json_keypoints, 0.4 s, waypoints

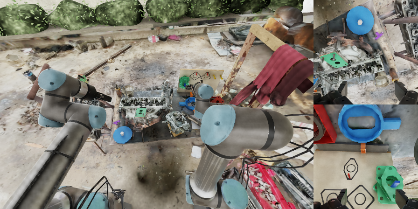R 678 -305 225, 79 -12 -60, 14 99 -2, 84. L 480 285 376, 48 -23 -85, 42 91 0, 82. Camera -43 26 924, 63 -4 -77, -8 -100 -2
{"right": {"points": [583.1, -290.4, 297.6, 670.4, -356.5, 226.1, 685.0, -253.2, 224.4]}, "left": {"points": [422.3, 311.9, 478.1, 501.2, 331.3, 376.0, 458.1, 238.4, 376.4]}}

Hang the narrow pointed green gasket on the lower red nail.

{"right": {"points": [608.9, -230.0, 272.9, 698.2, -296.6, 204.5, 714.5, -194.1, 204.6]}, "left": {"points": [422.3, 311.6, 478.1, 501.1, 330.8, 376.0, 458.2, 238.4, 376.4]}}
